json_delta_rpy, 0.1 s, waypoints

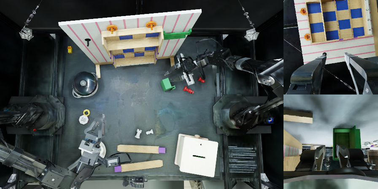R 187 -148 56, -30 83 -46, -94 -35 0, 23. L 0 127 280, 92 -37 -13, -11 7 -99, 30. Camera 15 -2 855, 11 -1 -99, 0 -100 1

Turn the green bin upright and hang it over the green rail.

{"right": {"position": {"x": -7.6, "y": 3.3, "z": -5.2}, "rotation": {"roll": -0.3, "pitch": 0.2, "yaw": 0.4}, "grip": 0.37}, "left": {"position": {"x": 0.0, "y": -0.2, "z": -0.4}, "rotation": {"roll": 0.0, "pitch": 0.0, "yaw": 0.4}}}
